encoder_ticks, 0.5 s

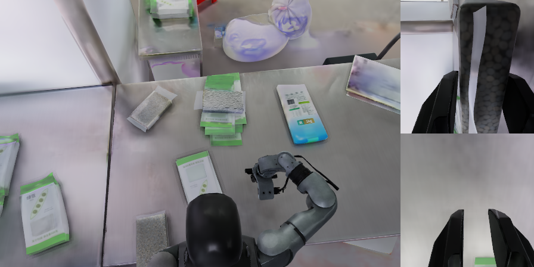R joints -82 -73 67 2 -21 -58 66, 255 -170 85, 5 3 -100, -1 100 3, 19. L joints 76 29 -16 -15 69 6 70, -3 201 61, 97 10 -21, -21 -3 -98, 31. Camera -17 29 1001, 46 0 -89, -5 -100 -2
1117,1218,2816,2070,1811,1389,2794,19,2910,2378,1865,1874,2833,2112,2843,31

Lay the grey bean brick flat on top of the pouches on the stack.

1117,1218,2816,2070,1811,1389,2794,20,2911,2377,1869,1866,2836,2113,2881,0
